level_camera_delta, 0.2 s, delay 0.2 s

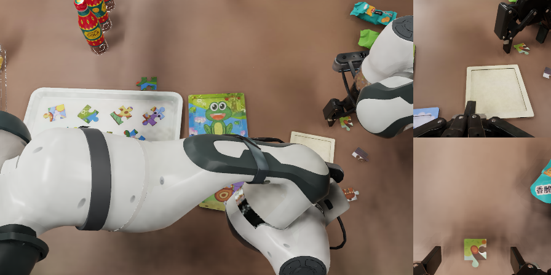R 348 852 440, 0 100 -1, 99 0 11, 88. L 194 814 303, 18 67 72, 97 1 -25, 0. Camera 861, -1 91 42, 100 1 0

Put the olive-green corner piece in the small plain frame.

R500500500 L507504506503498498501
